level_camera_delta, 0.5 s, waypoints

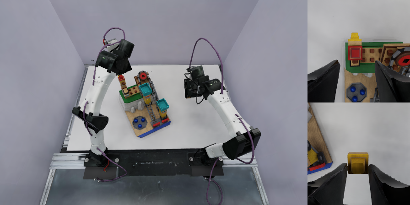R 212 722 491, -9 80 60, 99 1 13, 30. L -175 613 566, -30 66 69, 89 -7 45, 56. Camera 950, 1 86 51, 100 -1 0

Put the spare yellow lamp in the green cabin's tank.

R423479483499489498475 L500500500500500500499
